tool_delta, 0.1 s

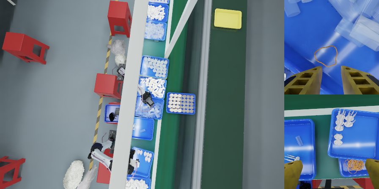R -77 1148 -437, 48 87 -6, -13 0 -99, 94. L 55 1397 85, 11 99 -13, -81 1 -59, 28. Camera 1453, 0 99 11, 100 0 0

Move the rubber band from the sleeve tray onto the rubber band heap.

R500500500500500500501 L503507499498499505501
